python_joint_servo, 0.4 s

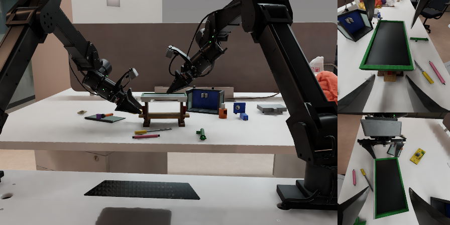R joints 19 133 119 -50 -41 -57, 475 -24 119, 9 72 -68, 99 -10 2, 87. L joints -7 132 99 -36 54 66, 464 86 52, 6 -84 -54, -100 -8 1, 67. Camera -474 -85 264, 97 8 -23, 8 -100 0
right.servo_j([0.327, 2.314, 2.085, -0.879, -0.718, -0.986])
right.gripper.move(0.087)
left.servo_j([-0.130, 2.306, 1.729, -0.626, 0.935, 1.153])
left.gripper.move(0.067)

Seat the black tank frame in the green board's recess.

right.servo_j([0.346, 2.014, 2.011, -0.960, -0.325, -0.553])
right.gripper.move(0.056)
left.servo_j([-0.072, 2.023, 1.395, -0.339, 0.956, 0.958])
left.gripper.move(0.068)
